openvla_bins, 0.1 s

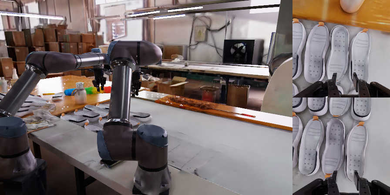R -80 -20 1544, 0 97 26, 51 -22 83, 40. L -365 -63 1692, 3 95 32, 53 -29 80, 39. Camera 572, 0 -96 -27

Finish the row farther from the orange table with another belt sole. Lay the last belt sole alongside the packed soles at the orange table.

119 133 113 128 128 128 116 121 130 120 126 128 129 116
